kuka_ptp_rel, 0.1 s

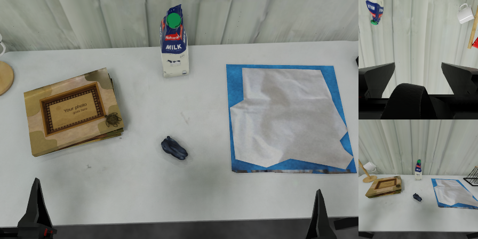R joints 3 2 0 -4 1 1, 243 -248 259, 99 5 -9, -5 100 1, 84. L joints -1 2 0 -1 -2 0, 245 267 265, 100 2 -7, -3 100 -5, 84. Camera 152 -5 702, 44 3 -90, 3 -100 -2

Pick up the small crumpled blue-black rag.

L: PTP_REL {A1 2.81, A2 4.73, A3 -0.04, A4 3.58, A5 5.58, A6 1.76}
